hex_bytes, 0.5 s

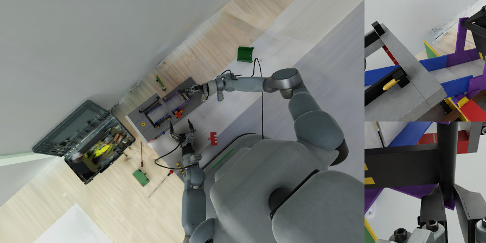R -5 1109 240, -99 0 -16, 0 -100 0, 11. L -13 1019 67, -26 28 93, 91 39 13, 100. Camera 1283, 0 100 6, 100 0 0

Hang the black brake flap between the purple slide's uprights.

8028048028057FB7E7AEB800800800800800800034
